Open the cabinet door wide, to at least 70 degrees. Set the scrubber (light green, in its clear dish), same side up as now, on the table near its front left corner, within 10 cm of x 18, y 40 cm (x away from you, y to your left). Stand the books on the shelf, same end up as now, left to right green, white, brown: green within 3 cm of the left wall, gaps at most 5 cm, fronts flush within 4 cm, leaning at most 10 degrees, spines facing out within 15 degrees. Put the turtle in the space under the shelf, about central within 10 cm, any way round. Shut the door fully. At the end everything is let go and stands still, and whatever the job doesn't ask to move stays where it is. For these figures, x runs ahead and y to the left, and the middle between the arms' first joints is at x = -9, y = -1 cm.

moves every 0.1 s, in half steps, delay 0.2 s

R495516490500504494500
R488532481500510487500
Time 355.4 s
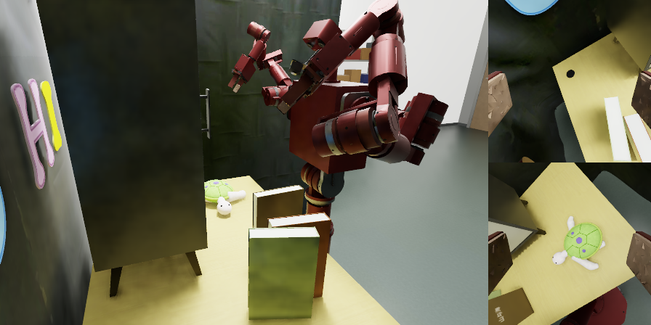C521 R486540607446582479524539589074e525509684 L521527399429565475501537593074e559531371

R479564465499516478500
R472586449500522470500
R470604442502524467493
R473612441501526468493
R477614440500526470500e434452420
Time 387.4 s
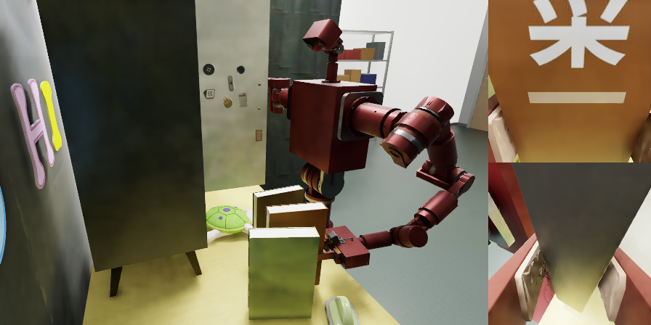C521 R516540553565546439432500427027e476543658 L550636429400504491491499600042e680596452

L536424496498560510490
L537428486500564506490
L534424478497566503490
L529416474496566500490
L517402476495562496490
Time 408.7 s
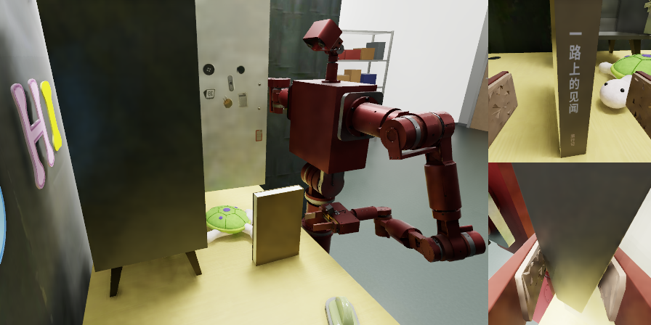C521 R516540553565546439432500427027e476543658 L557642472402504479479499598067e633628417

hold
hold
L488502491
L476502485500498500500
L459504483
L446506484
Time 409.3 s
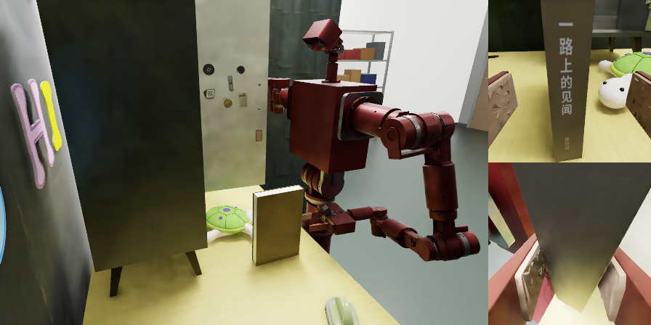C521 R516540553565546439432500427027e476543658 L554642471403504478478500598067e630629418

L450504486
L457504489
L469504493
L479502494
L488500498500500500460
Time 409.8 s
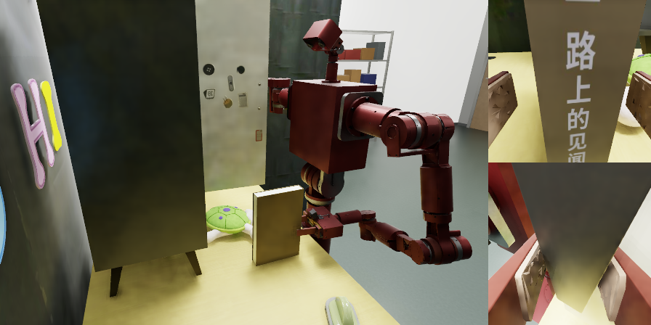C521 R516540553565546439432500427027e476543658 L542644468403504478478500597067e625629415

L498500499500500500460
L500500500500500500460
L500500500500500500464
L500500500500500500465
L500500500500500500465
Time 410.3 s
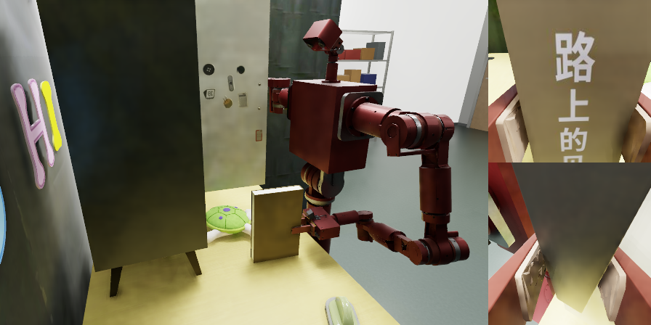C521 R516540553565546439432500427027e476543658 L541644468403504478478500597036e624630415

L500500500500500500465
L500488500
L500476500
L500474500
L500476500e491500497
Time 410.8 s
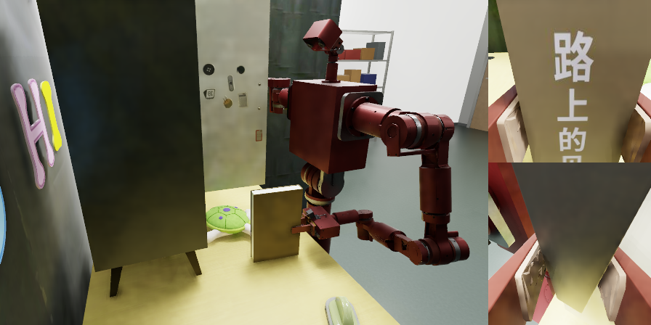C521 R516540553565546439432500427027e476543658 L540642468403504478478499597035e624630415

L500486500e488500498
hold
hold
hold
hold
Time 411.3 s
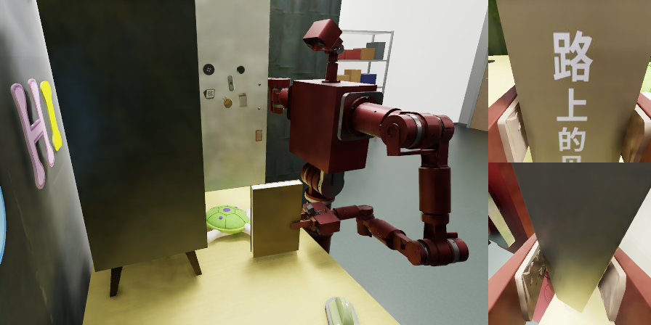C521 R516540553565546439432500427027e476543658 L540639468403504478478499597035e622629413

L489484496499502502490
L479470494499504504490
L456444492498510506490
L437422492499514508490
L423416501500520511490
L412410514500526513490
L414404519499528519490
